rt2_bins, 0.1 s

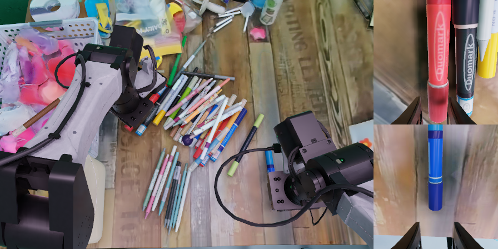R 191 -194 85, -1 0 -100, -9 -100 0, 29. L 422 96 33, 1 0 -100, -72 -69 -1, 25. Camera 157 8 723, 31 -5 -95, -15 -99 0

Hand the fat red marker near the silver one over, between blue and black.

0 128 128 128 128 128 128 179 127 128 127 128 129 128 203
